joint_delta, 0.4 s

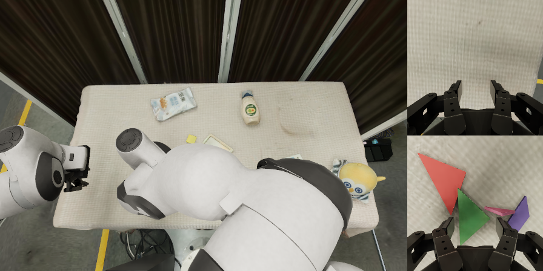R joints 39 32 8 -119 -8 151 143, 393 179 24, -1 0 -100, -70 72 1, 61. L joints 12 -5 11 -158 2 153 59, 361 400 111, 0 0 -100, -99 -11 0, 42. Camera 183 -17 866, 40 2 -92, 1 -100 -1

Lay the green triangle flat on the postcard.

R503510497504497506503499 L500500500500500500500499
